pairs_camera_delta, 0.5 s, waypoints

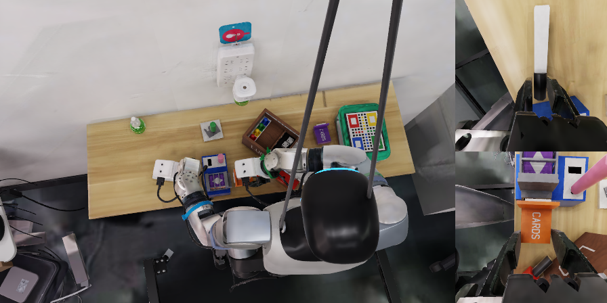R 62 74 1186, -45 32 83, -17 -95 28, 43. L -134 82 1211, -23 23 95, 17 -95 27, 20. Camera 1220, 0 -27 -96

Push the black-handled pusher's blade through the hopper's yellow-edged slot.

R: grip=-43 | L: position x=-24 y=-4 z=-26 rotation rx=+0.5 ry=+10.7 rz=+38.6 grip=-20
